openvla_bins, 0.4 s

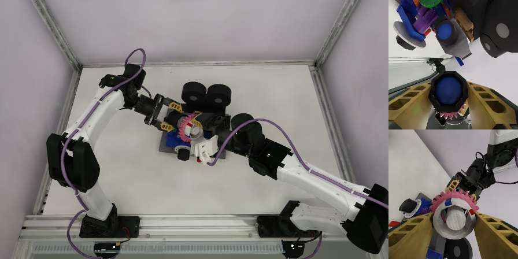R 4 3 796, -82 -24 51, -6 -86 -51, 60. L -60 -34 859, 86 37 35, 42 -90 -8, 50. Camera 966, -2 -49 -87

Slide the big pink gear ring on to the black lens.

122 125 134 128 130 128 52 128 128 128 128 128 128 24
